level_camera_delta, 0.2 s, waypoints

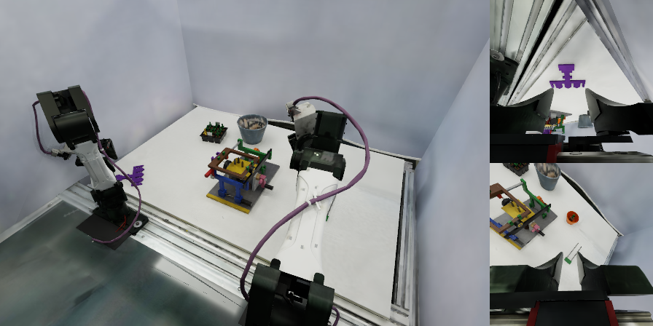R 172 426 549, 1 42 91, 92 -35 15, 30. L -520 613 755, 1 100 2, -25 -2 97, 71. Camera 692, -1 63 77, 100 1 0

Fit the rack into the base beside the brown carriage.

R505502504500502500501 L487511496496499505499
